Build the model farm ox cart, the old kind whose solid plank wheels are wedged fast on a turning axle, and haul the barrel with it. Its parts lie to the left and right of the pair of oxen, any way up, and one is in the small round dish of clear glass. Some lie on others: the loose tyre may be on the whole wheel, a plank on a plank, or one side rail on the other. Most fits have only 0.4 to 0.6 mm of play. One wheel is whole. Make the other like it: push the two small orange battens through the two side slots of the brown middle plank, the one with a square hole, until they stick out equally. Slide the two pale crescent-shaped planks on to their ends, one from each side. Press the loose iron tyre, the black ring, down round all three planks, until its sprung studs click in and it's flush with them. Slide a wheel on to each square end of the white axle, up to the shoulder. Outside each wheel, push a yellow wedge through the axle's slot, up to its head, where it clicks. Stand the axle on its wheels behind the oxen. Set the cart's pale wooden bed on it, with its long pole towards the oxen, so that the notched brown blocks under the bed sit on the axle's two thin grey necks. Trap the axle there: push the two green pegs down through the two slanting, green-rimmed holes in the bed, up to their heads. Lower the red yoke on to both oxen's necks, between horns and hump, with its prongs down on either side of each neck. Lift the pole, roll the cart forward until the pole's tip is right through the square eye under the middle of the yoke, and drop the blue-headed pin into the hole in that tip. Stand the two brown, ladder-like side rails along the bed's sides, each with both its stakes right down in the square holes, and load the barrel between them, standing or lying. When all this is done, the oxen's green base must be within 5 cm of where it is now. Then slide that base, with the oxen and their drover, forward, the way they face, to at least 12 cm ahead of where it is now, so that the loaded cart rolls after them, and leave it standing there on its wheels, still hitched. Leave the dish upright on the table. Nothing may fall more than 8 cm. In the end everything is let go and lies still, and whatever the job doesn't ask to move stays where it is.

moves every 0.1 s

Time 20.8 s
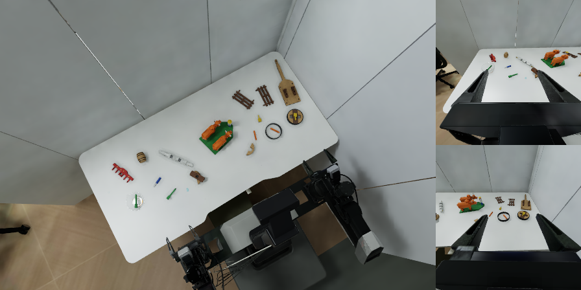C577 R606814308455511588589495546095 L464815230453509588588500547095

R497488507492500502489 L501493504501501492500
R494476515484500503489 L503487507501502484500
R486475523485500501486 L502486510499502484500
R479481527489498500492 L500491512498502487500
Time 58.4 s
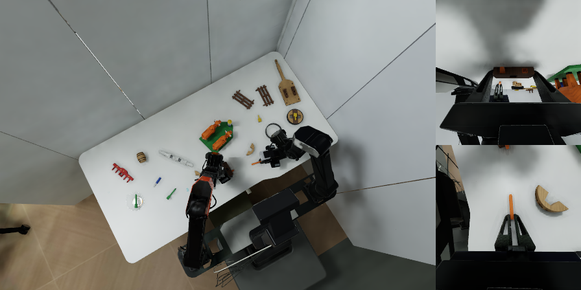C577 R556866310438577482474502597006 L516867301544586526450499587075

R498486502
R496498504
R500508500
R500508500
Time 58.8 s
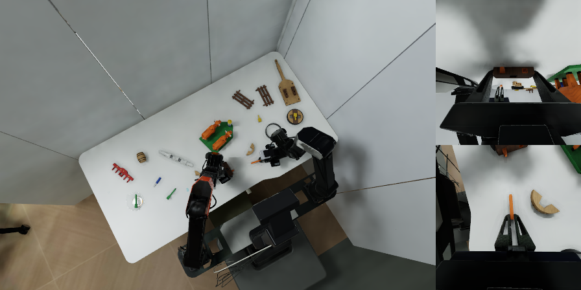C577 R555864311437576484474500597006 L516867301544586526450499587075

R501508500
R500508500
R501508500
R501504500
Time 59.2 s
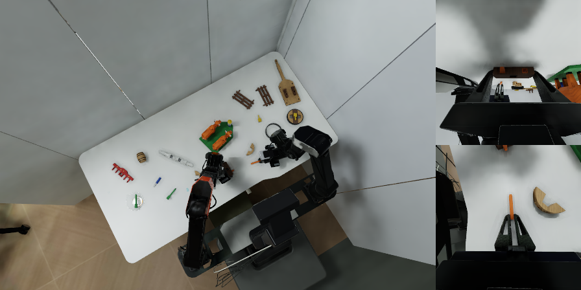C577 R555867311437576483474500597006 L516867301544586526450499587075

hold
hold
hold
R500500500500501500514
R500501500500500500512
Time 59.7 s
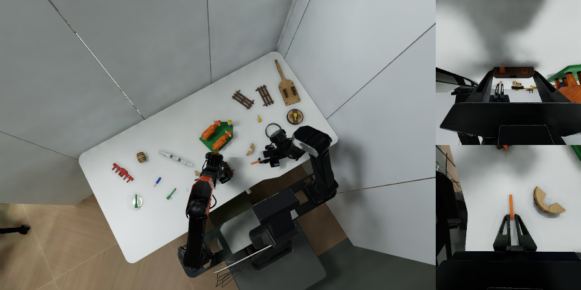C577 R555867311437576484474500597012 L516867301544586526450499587075

R500500500500500500508
hold
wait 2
R504494502
R509487504
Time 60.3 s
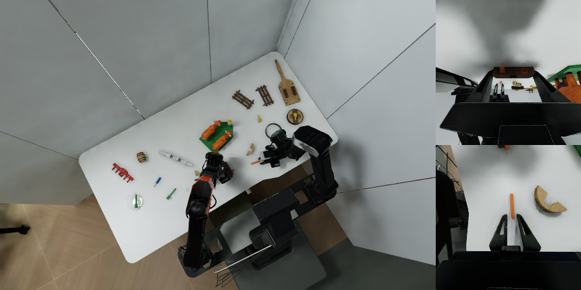C577 R557867310438577483474501596016 L516867301544586526450499587075

R513482506501501500506
R513479508502501501506
R508486506
R502494504
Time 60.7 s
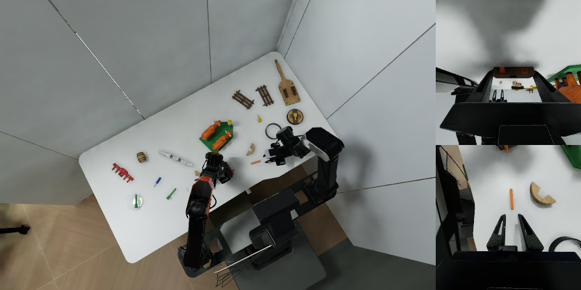C577 R561861312438577484474499597022 L516867301544586526450499587075

R499498502
hold
hold
R495505500500498500500
R491509499500497500500
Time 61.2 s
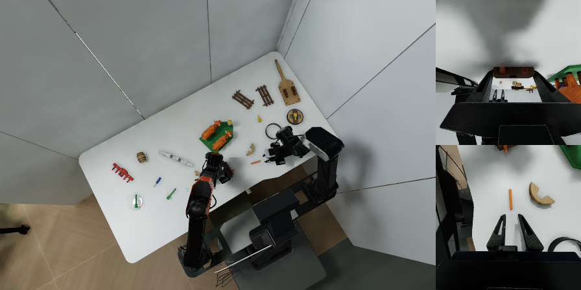C577 R560862312438577484474499597022 L516867301544586526450499587075

R490511497500496500500
R491509497500496500500
R493508498
R495504499
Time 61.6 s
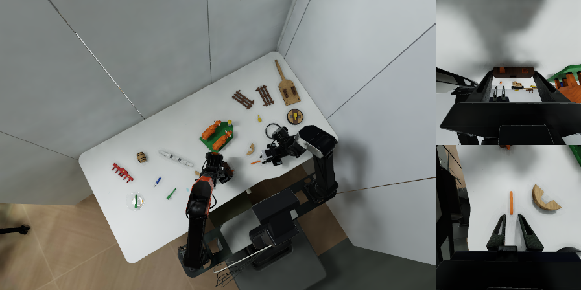C577 R558865311439577481470500595022 L516867301544586526450499587075

R495504498
R495505498
R495507497
R496507497
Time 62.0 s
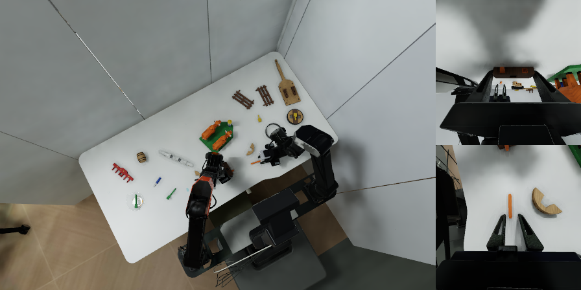C577 R555866311438576482470499595022 L516867301544586526450499587075

R498504497499499499478
R500502497499499499478
R500501498500500500491
R500500499500500500495
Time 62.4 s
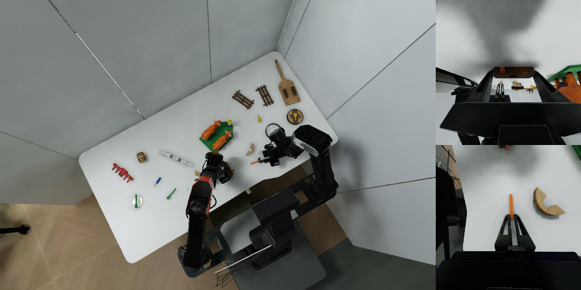C577 R555867311438576481470499595006 L516867301544586526450499587075

R500500499500499500495
R500500498500499500495
hold
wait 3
R499489501
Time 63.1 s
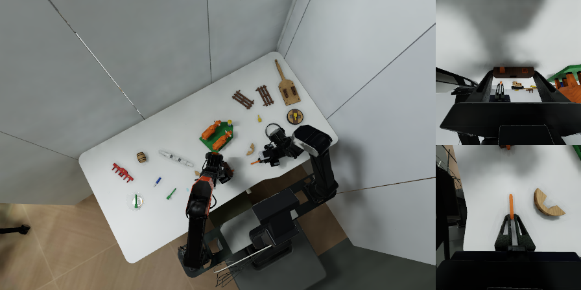C577 R555867310439576480469500595006 L516867301544586526450499587075

R499478501
R483481505501497501495
R467490508501494502495
R469499506500495501495
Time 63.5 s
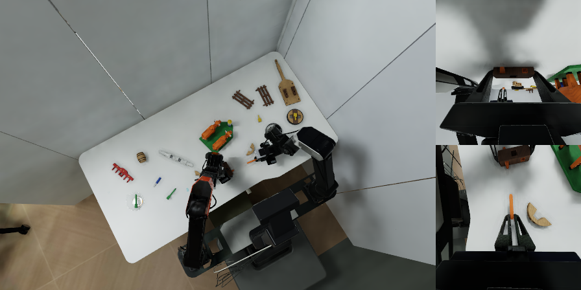C577 R548861312439576477465500594006 L516867301544586526450499587075

R469504505500494500495
R468506505500493500495
R468507505500494501495
R479505503500496500495
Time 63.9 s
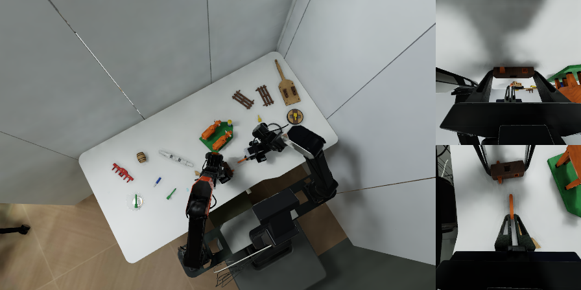C577 R537863313441576472458500591006 L516867301544586526450499587075

R484504502499497500495
R484503502499497500495
R484503502500497501495
R487503501
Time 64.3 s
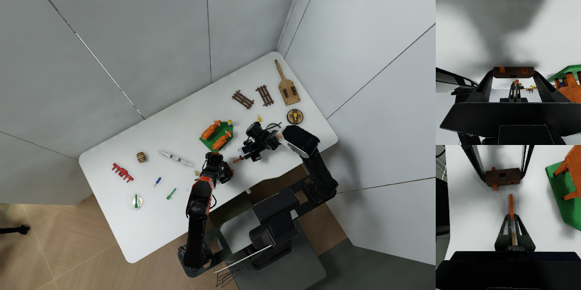C577 R532865314442576470455501589006 L516867301544586526450499587075

R490503501500498500495
R492502501
R493502500
R493503498
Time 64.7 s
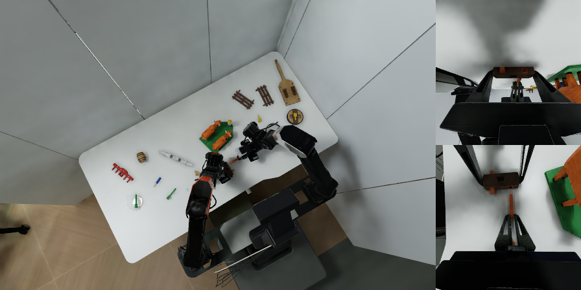C577 R529866314443576469453501588006 L516867301544586526450499587075

R493504498
R494503499
R496501500
R498500501
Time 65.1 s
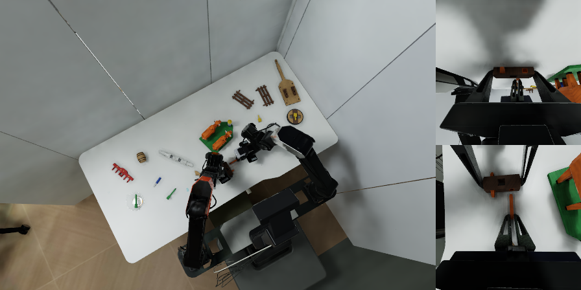C577 R528867313443576468453502588006 L516867301544586526450499587075

R499500502
R499500502
R499500502
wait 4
R498499499
R496499497
R495499497
R495499496501500500495
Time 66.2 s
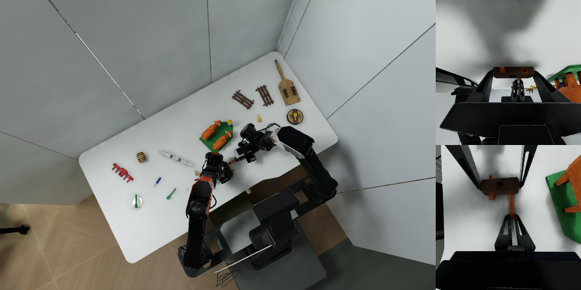C577 R526866313443576469454501589006 L516867301544586526450499587075

R495499496
R496499495
R496499496
R494499495
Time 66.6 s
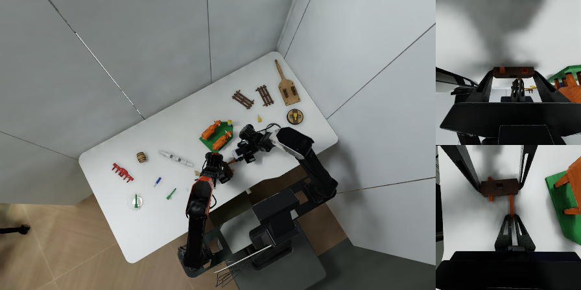C577 R525866312443576470454501589006 L516867301544586526450500586075

R492499494
R490499493
R500500500500500500495
R500500500 L503500500
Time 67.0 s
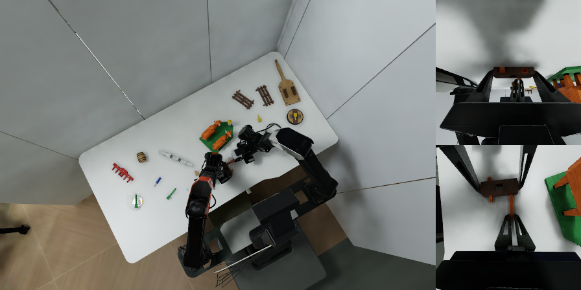C577 R525866312443577471455501589006 L515867301543587526449500586075

L503500500
L503500500
R502500501 L503500500
R505500502 L503500500
R507500503 L503500500
R505499502 L502500500
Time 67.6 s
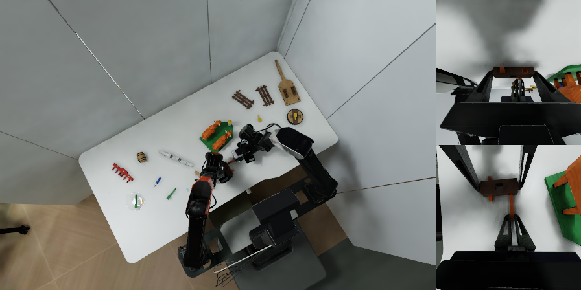C577 R525866313443577471454500589006 L516867301543586526450499586075

R504500501
R502500499
R502500499
R502500499
R502500499
R502500499
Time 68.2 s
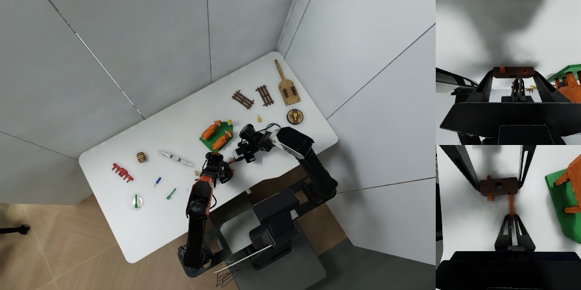C577 R526867313443577470455501589006 L516867301543586526450499587075

hold
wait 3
R498498498500499500495
R497496497500497501495
R497497497
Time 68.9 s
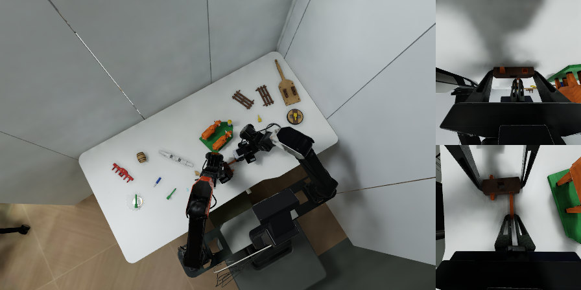C577 R526866312444577469453501588006 L516867301543586526450499587075

R496498499
R495500499500500500495
R494500498
R493500496
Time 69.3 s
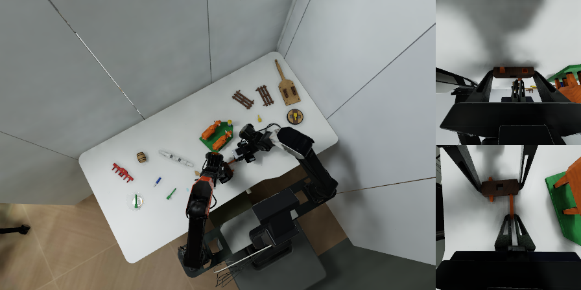C577 R526866312444577469454501589006 L516867301543586526450499587075

R492499495
R490499493
R489499493
R488499492
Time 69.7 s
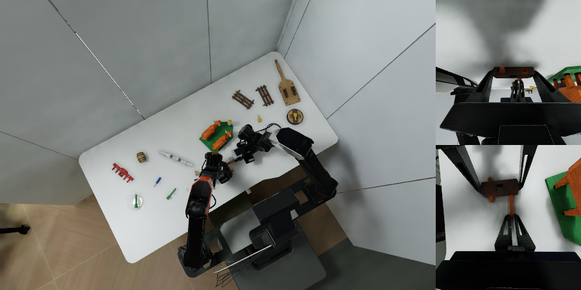C577 R525866312444577470455502589006 L516867301543587525449500586075

R500500500500500500495 L502500501
R500500500 L503500501
L503500501
R498500499 L503500501
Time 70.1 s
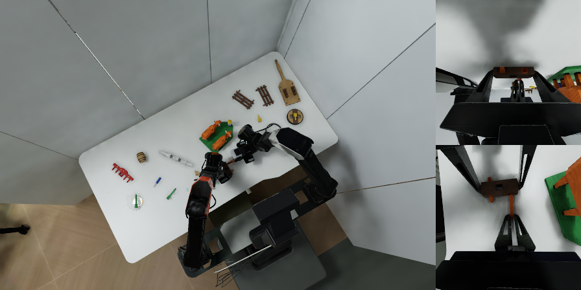C577 R525866312444578470455502589006 L515867301543587526449500586075

R498500499 L503500500
R498499499 L502500500
R500499501 L502500500
R503499502 L502500500
R505499503 L502501499
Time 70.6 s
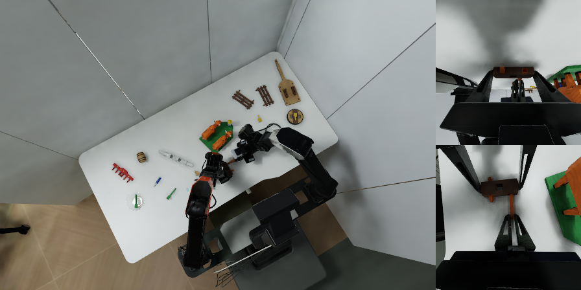C577 R525866312444577470455502589006 L516867301543586526450499586075

R504500502
R502501500
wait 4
R504501501
R506501503500501499495
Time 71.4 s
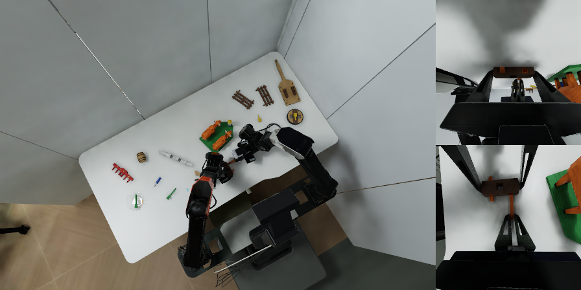C577 R526866312444577470454502589006 L516867301544586526450499587075

R503499502500499500495
R500496502501497502495
R497497499
R495498499
